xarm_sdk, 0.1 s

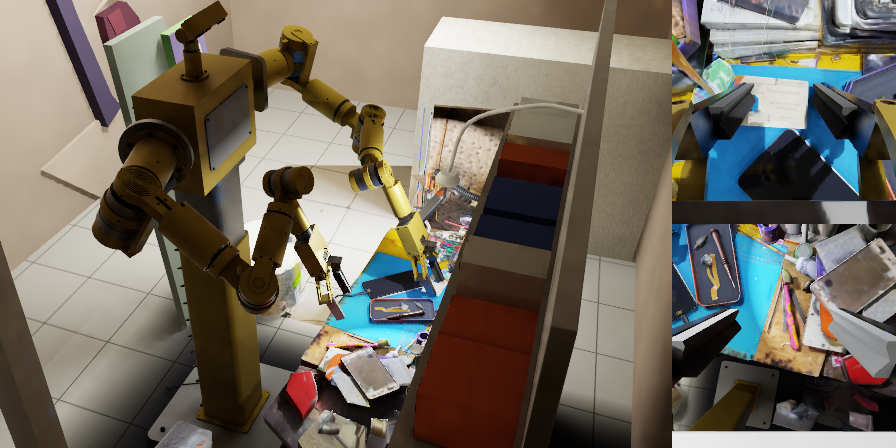R 425 -206 128, 43 7 -90, 17 -99 0, 87. L 596 86 12, 45 -3 -89, -7 -100 0, 60. Camera 860 -1475 1290, -28 78 -56, 94 34 0
right.set_servo_cartesian([424.8, -205.8, 127.6, -180.0, -25.6, 9.9])
right.set_gripper_position(811)
left.set_servo_cartesian([596.0, 86.4, 12.2, 179.9, -26.8, -4.0])
left.set_gripper_position(564)

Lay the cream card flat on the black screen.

right.set_servo_cartesian([424.8, -205.7, 127.5, -180.0, -25.7, 9.9])
right.set_gripper_position(822)
left.set_servo_cartesian([595.8, 86.3, 11.4, 179.9, -26.7, -4.2])
left.set_gripper_position(556)
